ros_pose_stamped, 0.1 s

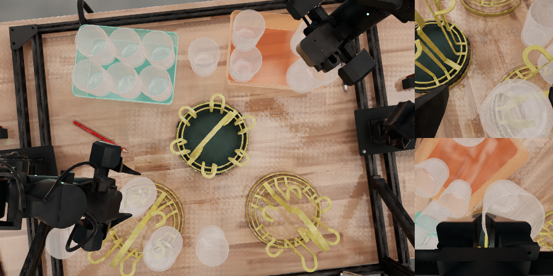R 174 -221 224, -6 19 -98, -84 -54 -6, 3. L -69 166 217, -18 -62 -76, -95 31 -2, 79. Camera 0 9 799, 4 -1 -100, -11 -99 1
right_pose: {position: {x: 0.1744, y: -0.2212, z: 0.2239}, orientation: {x: -0.874, y: 0.475, z: 0.073, w: 0.072}}
right_gripper: {position: 0.0032}
left_pose: {position: {x: -0.0688, y: 0.1662, z: 0.2167}, orientation: {x: 0.547, y: -0.762, z: 0.213, w: 0.274}}
left_gripper: {position: 0.0788}

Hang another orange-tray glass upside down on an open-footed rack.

right_pose: {position: {x: 0.1635, y: -0.2112, z: 0.2383}, orientation: {x: -0.867, y: 0.479, z: 0.097, w: 0.095}}
right_gripper: {position: 0.0000}
left_pose: {position: {x: -0.0648, y: 0.1596, z: 0.2208}, orientation: {x: 0.542, y: -0.753, z: 0.233, w: 0.292}}
left_gripper: {position: 0.0798}
